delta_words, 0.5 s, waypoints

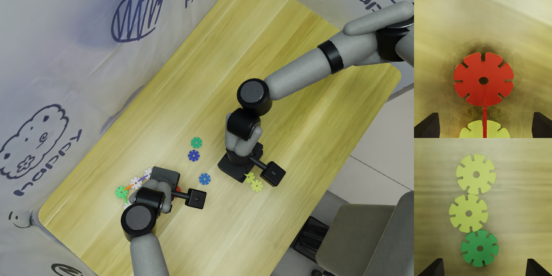R 98 803 73, 19 93 -31, -60 -14 -79, 47. L -107 841 23, 1 100 2, -24 2 -97, 54. Camera 875, 0 98 19, 100 0 0

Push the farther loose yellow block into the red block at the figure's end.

R right 13 down 28 near 10 tipaway 12 ccw 26 tipleft 10 open 1 L right 0 tipaway 0 open 1
